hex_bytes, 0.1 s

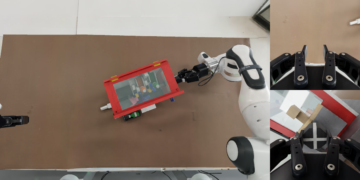R 238 776 171, -94 3 -34, -16 83 53, 45. L -399 546 -31, -1 100 0, 100 1 7, 40. Camera 890, 2 99 14, 100 -2 0

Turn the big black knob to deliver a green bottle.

80080080080080080037D8008008008008008008BD
